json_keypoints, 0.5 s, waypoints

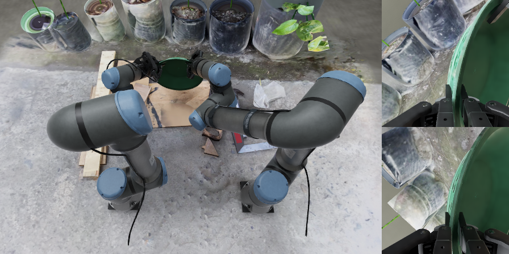R 563 24 272, 73 39 -56, -68 35 -64, 9. L 567 155 253, 71 -54 -46, -71 -50 -50, 11. Camera -196 4 1071, 46 0 -89, 2 -100 1
{"right": {"points": [475.4, -23.0, 339.8, 572.9, 18.6, 281.6, 553.0, 28.9, 263.0]}, "left": {"points": [482.4, 219.1, 308.8, 556.2, 147.0, 245.6, 577.8, 162.2, 260.9]}}

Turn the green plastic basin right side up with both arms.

{"right": {"points": [505.2, -23.0, 368.8, 580.2, 19.8, 284.8, 563.4, 27.1, 276.0]}, "left": {"points": [503.4, 219.6, 338.2, 561.8, 150.1, 259.1, 578.1, 160.1, 264.9]}}
